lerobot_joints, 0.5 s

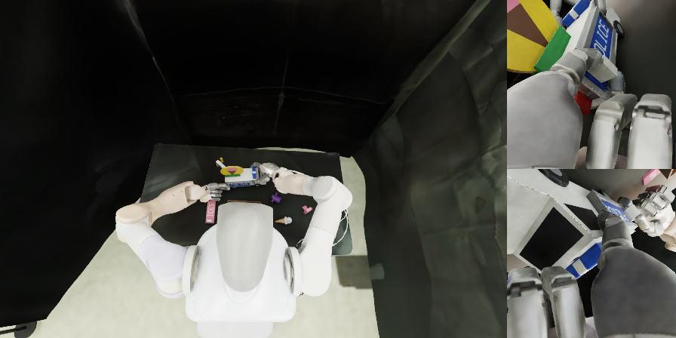R joints 102 -24 -59 81 -39 -30 12, 500 -47 79, -5 58 -81, -100 -10 -1, 73, tips -57 -57 202, -56 -147 200, -22 -78 98, -3 -80 91, 16 -86 80. L joints 68 -51 -12 84 22 4 -22, 429 101 67, 11 -99 0, -1 0 -100, 22, tips -42 81 194, -41 112 195, -25 78 97, -3 80 94, 15 86 83. Camera -11 -22 1219, 44 -1 -90, 1 -100 2
{"right_j1.pos": 101.6, "right_j2.pos": -24.3, "right_j3.pos": -59.0, "right_j4.pos": 80.6, "right_j5.pos": -38.6, "right_j6.pos": -29.6, "right_j7.pos": 11.6, "right_grip.pos": 77, "right_thumb_x.pos": -57.0, "right_thumb_y.pos": -56.8, "right_thumb_z.pos": 201.6, "right_index_x.pos": -56.1, "right_index_y.pos": -147.0, "right_index_z.pos": 200.3, "right_middle_x.pos": -21.8, "right_middle_y.pos": -78.4, "right_middle_z.pos": 97.5, "right_ring_x.pos": -2.5, "right_ring_y.pos": -79.6, "right_ring_z.pos": 90.8, "right_little_x.pos": 15.6, "right_little_y.pos": -85.7, "right_little_z.pos": 80.4, "left_j1.pos": 68.3, "left_j2.pos": -51.2, "left_j3.pos": -12.2, "left_j4.pos": 83.8, "left_j5.pos": 21.9, "left_j6.pos": 3.6, "left_j7.pos": -22.0, "left_grip.pos": 22, "left_thumb_x.pos": -42.4, "left_thumb_y.pos": 80.9, "left_thumb_z.pos": 194.2, "left_index_x.pos": -41.3, "left_index_y.pos": 112.3, "left_index_z.pos": 194.7, "left_middle_x.pos": -24.6, "left_middle_y.pos": 78.5, "left_middle_z.pos": 97.5, "left_ring_x.pos": -2.8, "left_ring_y.pos": 80.0, "left_ring_z.pos": 93.5, "left_little_x.pos": 15.0, "left_little_y.pos": 85.6, "left_little_z.pos": 82.9}

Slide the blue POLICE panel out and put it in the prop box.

{"right_j1.pos": 101.6, "right_j2.pos": -24.3, "right_j3.pos": -59.0, "right_j4.pos": 80.6, "right_j5.pos": -38.5, "right_j6.pos": -29.6, "right_j7.pos": 11.7, "right_grip.pos": 57, "right_thumb_x.pos": -57.0, "right_thumb_y.pos": -56.6, "right_thumb_z.pos": 201.6, "right_index_x.pos": -56.0, "right_index_y.pos": -146.8, "right_index_z.pos": 200.3, "right_middle_x.pos": -21.8, "right_middle_y.pos": -78.4, "right_middle_z.pos": 97.5, "right_ring_x.pos": -2.6, "right_ring_y.pos": -79.6, "right_ring_z.pos": 90.7, "right_little_x.pos": 15.6, "right_little_y.pos": -85.7, "right_little_z.pos": 80.4, "left_j1.pos": 68.2, "left_j2.pos": -56.1, "left_j3.pos": -12.9, "left_j4.pos": 82.3, "left_j5.pos": 21.2, "left_j6.pos": 9.8, "left_j7.pos": -23.5, "left_grip.pos": 3, "left_thumb_x.pos": -42.4, "left_thumb_y.pos": 80.9, "left_thumb_z.pos": 194.2, "left_index_x.pos": -41.3, "left_index_y.pos": 112.3, "left_index_z.pos": 194.7, "left_middle_x.pos": -24.6, "left_middle_y.pos": 78.5, "left_middle_z.pos": 97.5, "left_ring_x.pos": -2.8, "left_ring_y.pos": 80.1, "left_ring_z.pos": 93.4, "left_little_x.pos": 15.0, "left_little_y.pos": 85.6, "left_little_z.pos": 82.9}
